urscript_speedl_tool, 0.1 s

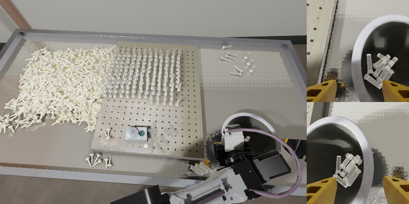R 491 583 148, -32 70 64, 92 40 2, 49. L 268 586 143, 21 73 65, 96 -29 1, 50. Camera 701, 0 88 47, 100 0 0

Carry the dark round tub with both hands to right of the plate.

speedl(in_tool([-0.004, 0.003, 0.002, 0.00, 0.00, 0.00]), a=5) # right
rq_move(118) # right
speedl(in_tool([-0.005, 0.001, -0.001, 0.05, -0.04, 0.03]), a=5) # left
rq_move(118) # left
